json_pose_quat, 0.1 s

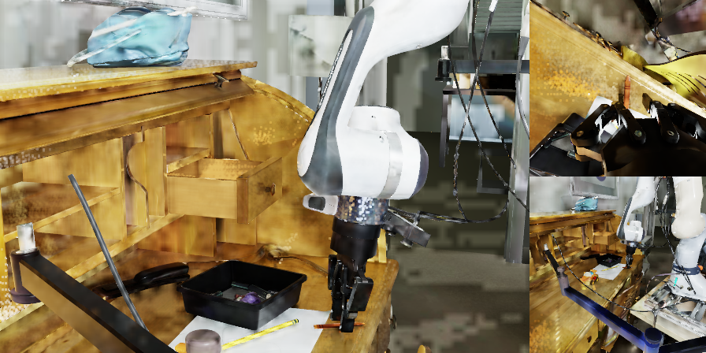R 418 -55 19, 8 11 -99, -76 65 2, 36. Camera -77 824 468, 58 -79 -21, -80 -59 0
{"arm": {"position": [0.418, -0.055, 0.019], "rotation": [0.058, -0.415, 0.907, 0.035], "gripper": 0.036}}

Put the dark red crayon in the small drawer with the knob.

{"arm": {"position": [0.424, -0.061, 0.009], "rotation": [0.062, -0.417, 0.906, 0.027]}}
